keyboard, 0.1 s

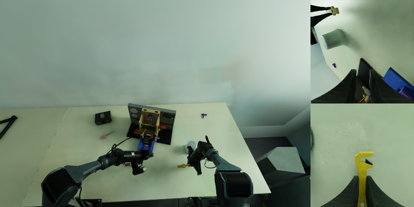R 225 883 273, -15 99 -6, 20 -3 -98, 9. L -23 812 300, 72 64 28, -67 74 2, 19. Camera 936, 1 75 66, 100 -1 0

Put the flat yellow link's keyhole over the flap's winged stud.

R> a11 r2 s1 k1 e3 j2 x9 L> x1
